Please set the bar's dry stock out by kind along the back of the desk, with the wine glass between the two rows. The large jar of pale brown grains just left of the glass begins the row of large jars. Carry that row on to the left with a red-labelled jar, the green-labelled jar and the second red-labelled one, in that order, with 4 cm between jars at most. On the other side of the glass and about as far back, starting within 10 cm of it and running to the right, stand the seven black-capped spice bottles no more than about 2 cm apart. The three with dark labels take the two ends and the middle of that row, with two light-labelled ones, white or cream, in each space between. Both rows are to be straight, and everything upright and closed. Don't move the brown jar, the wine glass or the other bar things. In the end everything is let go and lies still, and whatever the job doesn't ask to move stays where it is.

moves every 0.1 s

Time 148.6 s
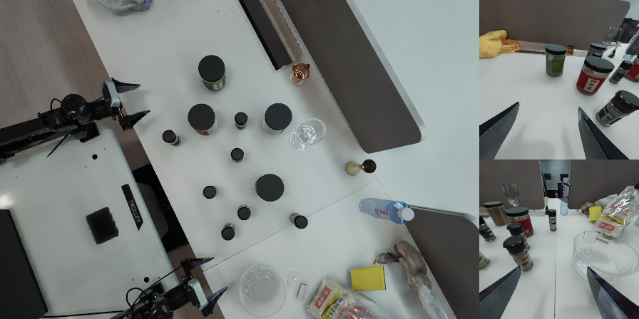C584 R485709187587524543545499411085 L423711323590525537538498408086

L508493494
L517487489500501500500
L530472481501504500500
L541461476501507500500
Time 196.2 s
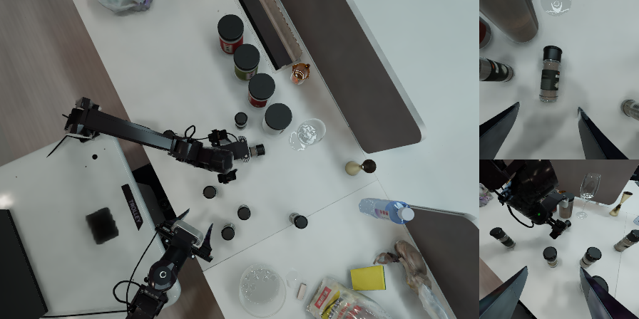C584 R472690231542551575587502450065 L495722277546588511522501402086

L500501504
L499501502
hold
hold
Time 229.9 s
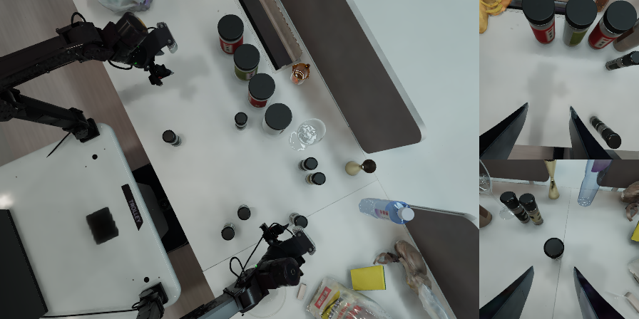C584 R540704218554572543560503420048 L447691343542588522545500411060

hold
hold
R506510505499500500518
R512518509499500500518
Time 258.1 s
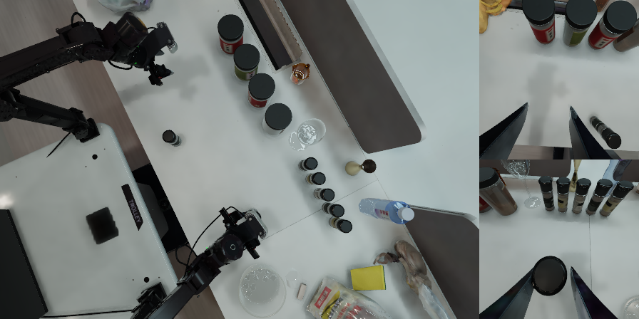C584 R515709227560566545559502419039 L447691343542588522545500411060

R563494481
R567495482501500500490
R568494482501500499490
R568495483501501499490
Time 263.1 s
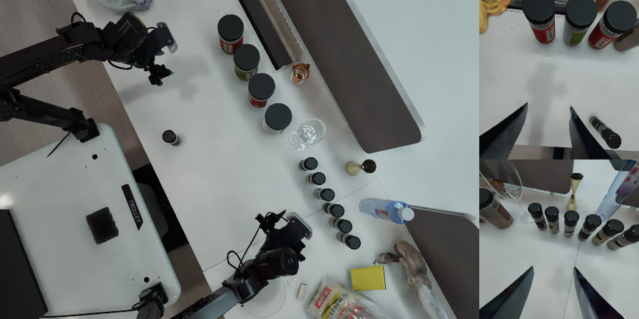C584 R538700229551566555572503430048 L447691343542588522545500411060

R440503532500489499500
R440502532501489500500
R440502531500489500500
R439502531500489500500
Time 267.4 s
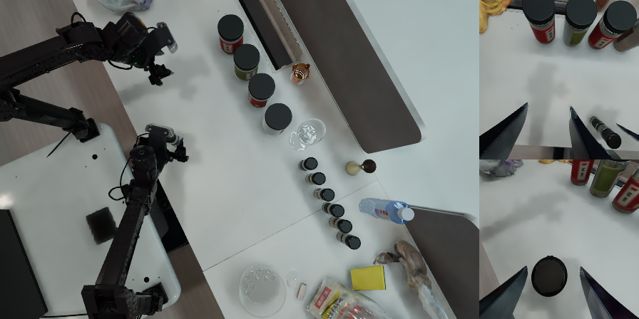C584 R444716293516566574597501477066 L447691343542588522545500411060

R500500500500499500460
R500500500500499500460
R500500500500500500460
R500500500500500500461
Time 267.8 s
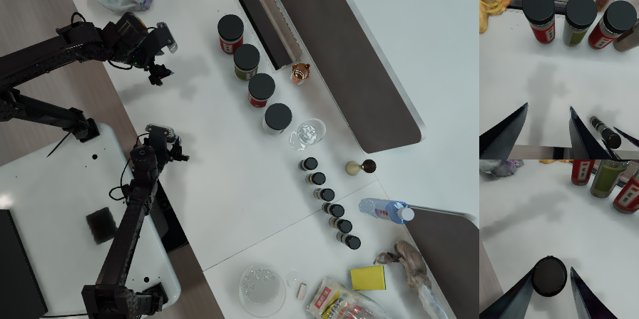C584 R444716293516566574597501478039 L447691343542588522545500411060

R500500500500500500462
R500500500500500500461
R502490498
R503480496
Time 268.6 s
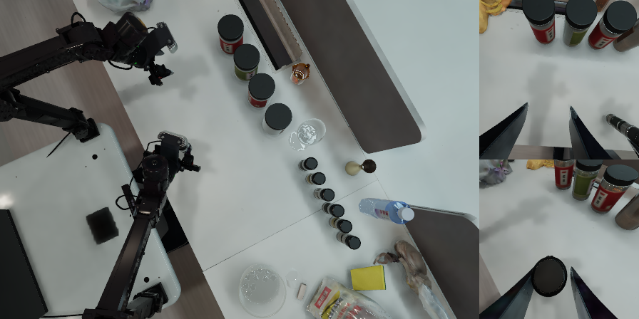C584 R458708284522566572595502470039 L447691343542588522545500411060

R560492462500510500490
R558491463501510500490
R558492463501511499490
R558493463501512499490
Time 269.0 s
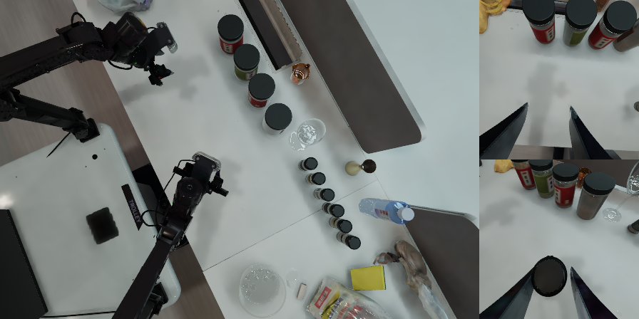C584 R481705268533566567589502455039 L447691343542588522545500411060

R558495463501512500490
R557496462501513500490
R557497462501514500490
R557497462500514500490
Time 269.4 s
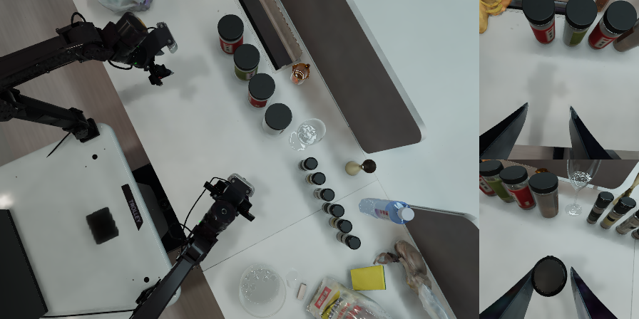C584 R504705252545567559578502438039 L447691343542588522545500411060

R557497462501514500490
R558497463501514499490
R558498463501514499490
R559497463501514499490
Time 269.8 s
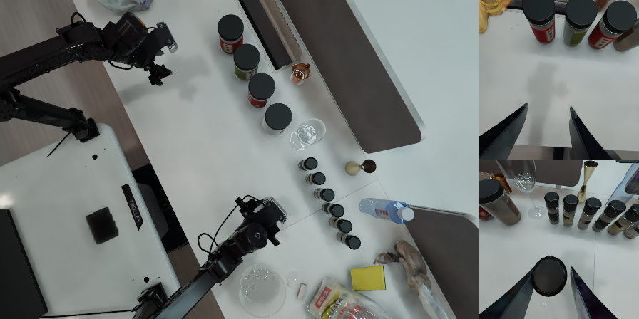C584 R524705238555567550566502425039 L447691343542588522545500411060

R559498463501514499490
R558499463501514500490
R558499463501514500490
R558499463501514500490
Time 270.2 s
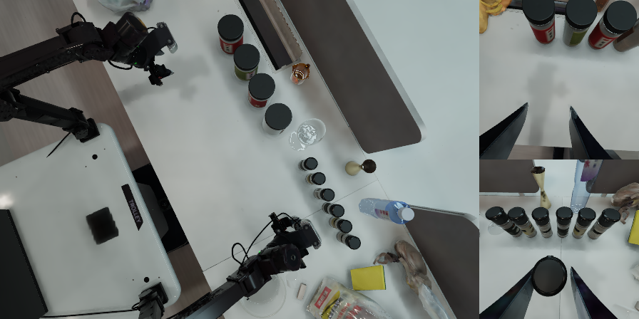C584 R547706222564567538550502413039 L447691343542588522545500411060

R559499464501513500490
R559499463500513500490
R559499464500512500490
R560499465501512500490
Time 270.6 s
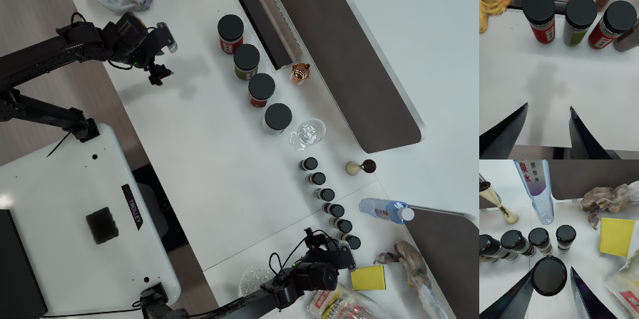C584 R573707206570566526533502406039 L447691343542588522545500411060

R557501469501510500490
R554502472500509500490
R542506480500506501490
R532509486500505501490
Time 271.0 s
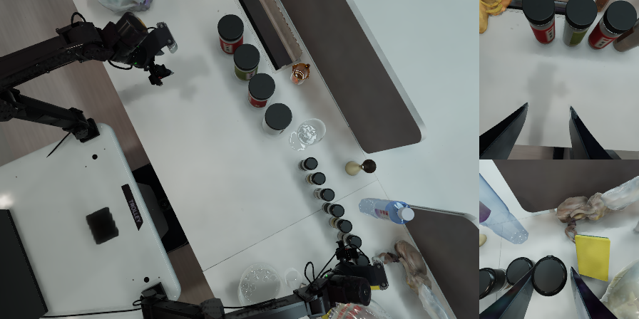C584 R592709196573566518523502403039 L447691343542588522545500411060

R517513498
R507516504
R502511504
R502506504
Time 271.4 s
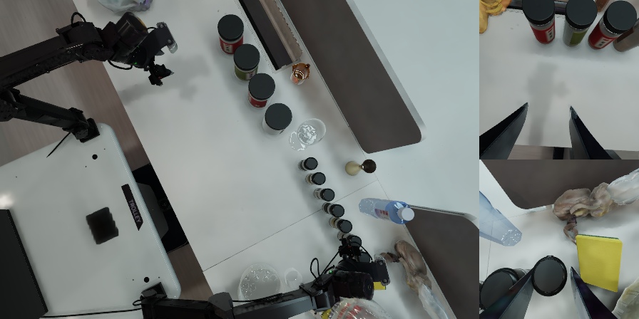C584 R596715196572567517522502402039 L447691343542588522545500411060

R501502501
R499502500
R497502499
R497502499
R497502499
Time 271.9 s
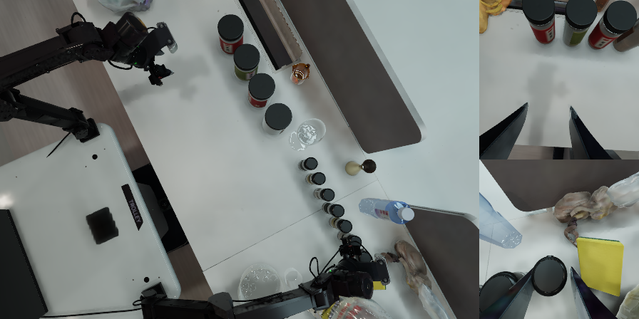C584 R597716196573566518522502402039 L447691343542588522545500411060

R497501499
R498502500
R498502500
R498501500
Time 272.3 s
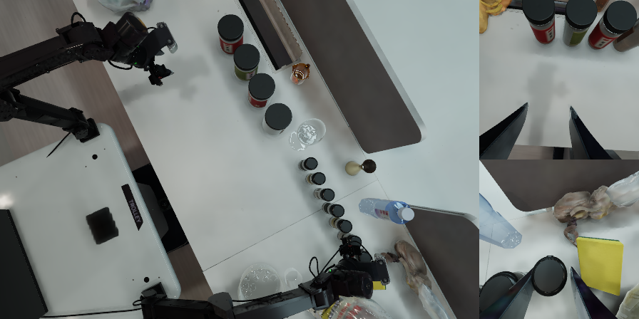C584 R597716196573566517521502402039 L447691343542588522545500411060

R498501499
R498502500
R499502500
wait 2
R500501500500500500514
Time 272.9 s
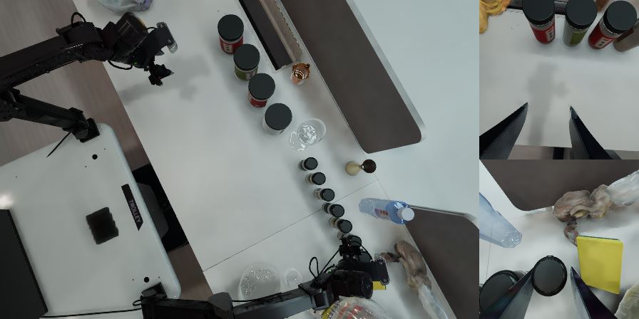C584 R596716196573566517521502402039 L447691343542588522545500411060

R500501500500500500510
R500501500500500500507
R503496501
R503495501
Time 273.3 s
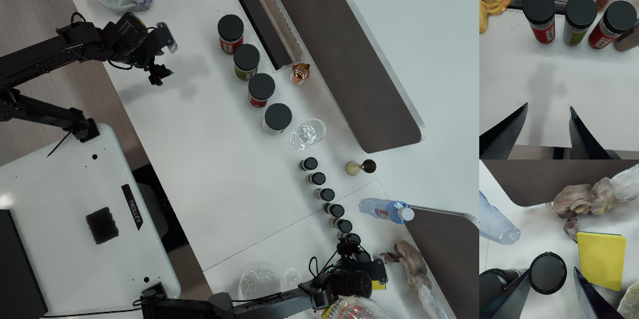C584 R595717196571568517521502402048 L447691343542588522545500411060

R503495501
R495485499
R487475497
R473457494
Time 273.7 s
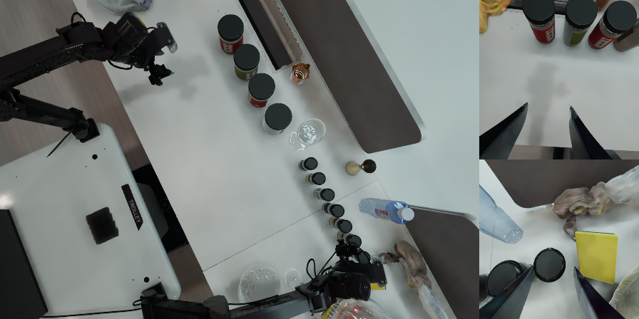C584 R592712195572568517521502402048 L447691343542588522545500411060

R463445492
R458449490
R457460490
R466476492
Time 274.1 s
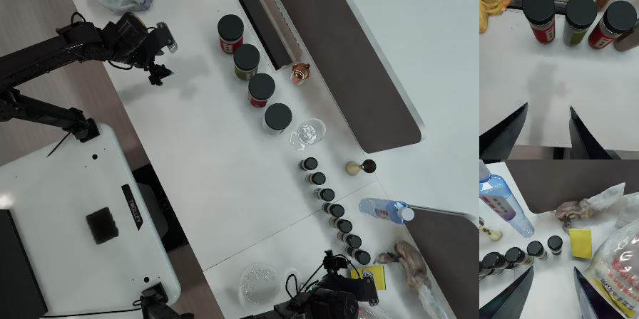C584 R578694192573566517521502402048 L447691343542588522545500411060

R475484493
R486493496
R494499498
R498502499
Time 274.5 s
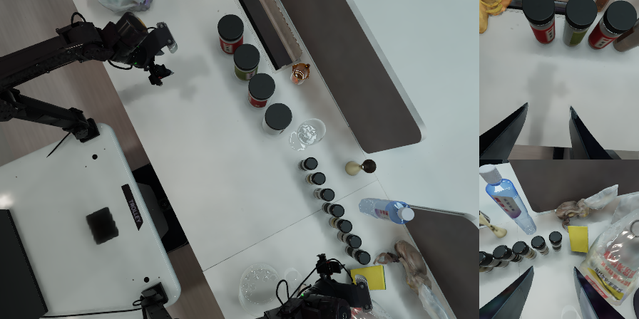C584 R572690191573566517521502402048 L447691343542588522545500411060

R499502499
hold
hold
hold
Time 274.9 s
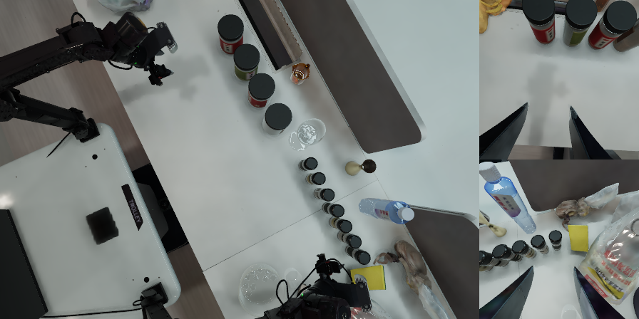C584 R572690191573566517521502402048 L447691343542588522545500411060

hold
hold
hold
hold
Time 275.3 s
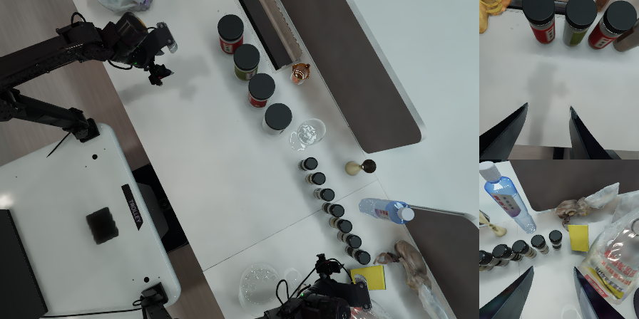C584 R572690191573566517521502402048 L447691343542588522545500411060

hold
hold
hold
hold
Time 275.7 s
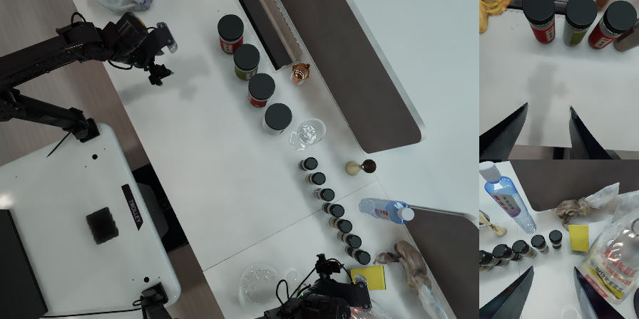C584 R572690191573566517521502402048 L447691343542588522545500411060

hold
hold
hold
hold
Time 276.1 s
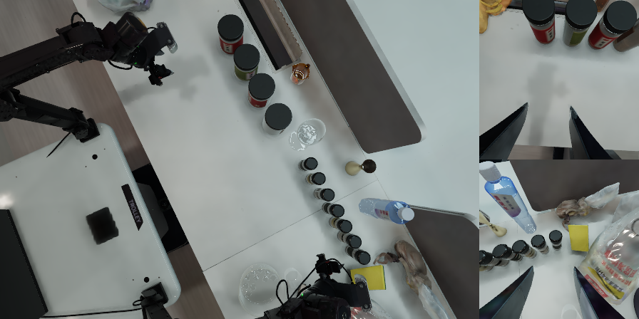C584 R572690191573566517521502402048 L447691343542588522545500411060

done
